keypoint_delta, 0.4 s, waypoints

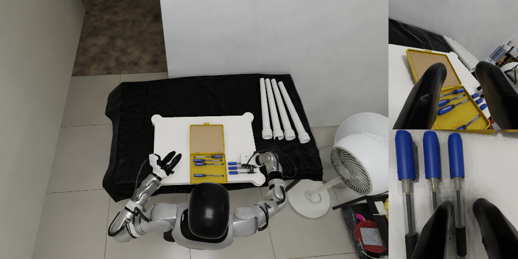R 265 1099 417, -51 83 21, 3 -23 97, 18. L -57 941 391, 62 -1 79, 65 -56 -52, 28. Camera 1155, 2 88 48, 100 -2 0

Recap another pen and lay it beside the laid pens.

R502500499501501502503501502 L500503498506501496501508499
